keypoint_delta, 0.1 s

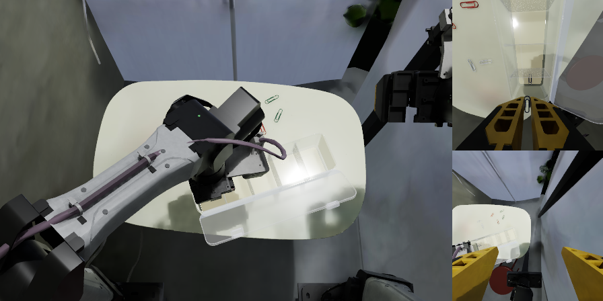R 267 552 269, -2 88 47, 100 2 0, 94. L -38 758 207, 0 100 2, 29 1 -96, 7. Camera 853, -1 94 33, 100 1 0

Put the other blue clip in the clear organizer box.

R500500500 L497544496495500503498500490
